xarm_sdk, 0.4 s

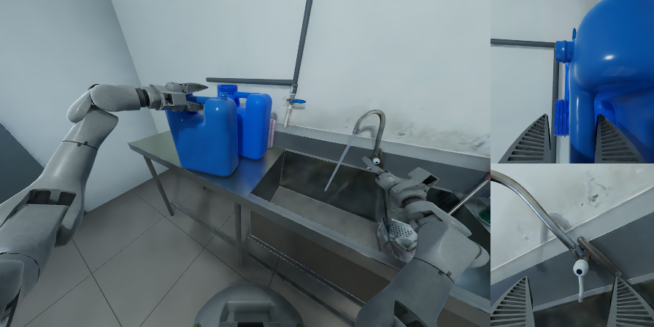R 593 -606 442, 97 -26 -3, -24 -86 -45, 119. L 732 204 715, 77 -63 -9, -9 3 -100, 71. Base. Camera 47 24 806, 84 -1 -55, 0 -100 1
right.set_servo_cartesian([592.8, -605.7, 442.0, -93.4, -63.1, -101.8])
right.set_gripper_position(840)
left.set_servo_cartesian([732.4, 203.9, 714.5, -95.3, -2.1, -128.8])
left.set_gripper_position(502)
base.move(0.0, 0.0, 0.0)

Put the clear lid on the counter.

right.set_servo_cartesian([592.6, -605.8, 442.2, -93.4, -63.1, -101.9])
right.set_gripper_position(850)
left.set_servo_cartesian([727.4, 209.5, 709.4, -95.8, -2.0, -128.7])
left.set_gripper_position(509)
